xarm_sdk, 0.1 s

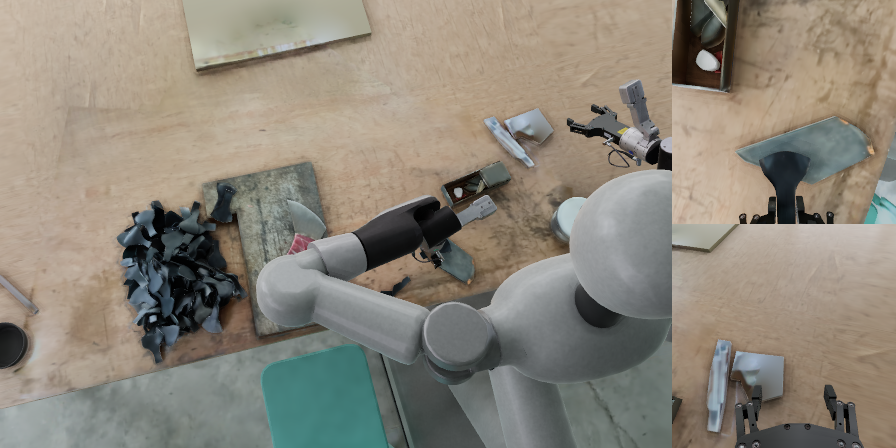R 461 -332 130, 80 22 -56, 26 -96 -1, 69. L 243 133 46, 3 -11 -99, -96 -29 1, 22. Camera -23 440 1379, 28 -8 -96, -26 -97 0
right.set_servo_cartesian([460.9, -332.2, 129.8, -178.8, -56.0, 14.3])
right.set_gripper_position(850)
left.set_servo_cartesian([243.0, 132.5, 46.1, 179.6, -6.4, -73.2])
left.set_gripper_position(274)

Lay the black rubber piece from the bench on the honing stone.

left.set_servo_cartesian([223.9, 117.8, 50.9, 179.7, -6.0, -86.4])
left.set_gripper_position(0)
